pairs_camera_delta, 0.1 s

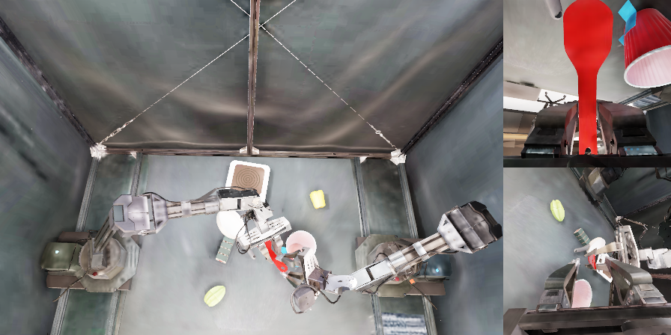R 87 285 1008, -80 -3 60, -24 -90 -37, 46. L 68 277 1056, 29 85 45, 89 -41 21, 17. Camera 1233, 2 -42 -90

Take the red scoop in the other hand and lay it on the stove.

R: position x=+14 y=-5 z=-12 rotation rx=-1.5 ry=+1.1 rz=+1.6 grip=+1 | L: position x=-14 y=-9 z=+14 rotation rx=+0.5 ry=+0.0 rz=+0.3 grip=-17
